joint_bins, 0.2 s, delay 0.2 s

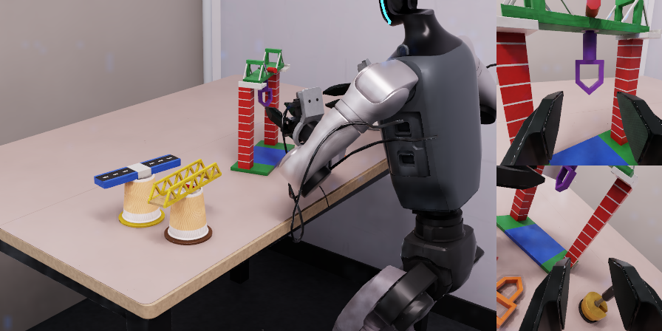R joints 7 -46 -6 -14 18 -18 31, 273 -164 122, 75 65 -10, 60 -62 51, 33. L joints -42 38 -74 -17 -26 -15 65, 302 -4 132, 93 -28 24, -29 -96 0, 48. Camera -489 1169 564, 55 -75 -37, -80 -60 1

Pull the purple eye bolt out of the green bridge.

91 100 135 117 122 139 145 84 128 128 128 128 128 128 128 151
